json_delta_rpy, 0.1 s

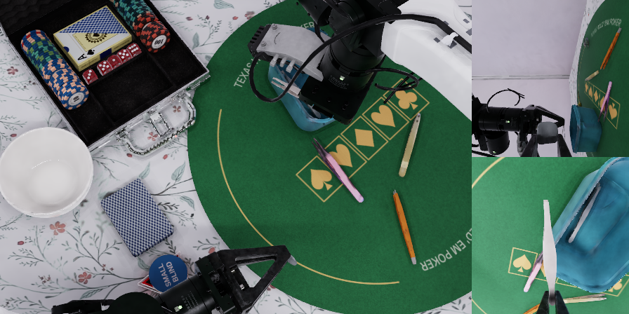R 357 -152 111, 3 4 -100, 87 -49 0, 6. L 155 -79 136, 50 -87 0, 0 0 -100, 17. Camera -16 6 879, 36 -5 -93, -1 -100 5

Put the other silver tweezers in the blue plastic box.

{"right": {"position": {"x": 6.6, "y": -0.6, "z": -1.3}, "rotation": {"roll": 0.0, "pitch": -0.2, "yaw": -3.9}, "grip": 0.03}, "left": {"grip": 0.16}}
